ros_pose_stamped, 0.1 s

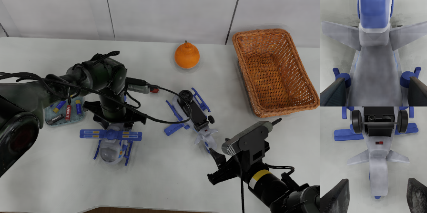R 274 -134 99, 66 47 -59, 58 -82 0, 45. L 324 139 68, -12 3 -99, -15 -99 -1, 55. Camera 16 0 761, 48 4 -88, 7 -100 0
right_pose: {position: {x: 0.2736, y: -0.1336, z: 0.0988}, orientation: {x: -0.849, y: -0.269, z: -0.433, w: 0.138}}
right_gripper: {position: 0.0454}
left_pose: {position: {x: 0.3241, y: 0.1389, z: 0.0683}, orientation: {x: -0.995, y: 0.075, z: 0.062, w: 0.011}}
left_gripper: {position: 0.0551}

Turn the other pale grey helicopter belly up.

right_pose: {position: {x: 0.2745, y: -0.1314, z: 0.1002}, orientation: {x: -0.851, y: -0.264, z: -0.431, w: 0.140}}
right_gripper: {position: 0.0455}
left_pose: {position: {x: 0.3294, y: 0.1519, z: 0.1076}, orientation: {x: -0.991, y: 0.128, z: -0.022, w: 0.018}}
left_gripper: {position: 0.0147}
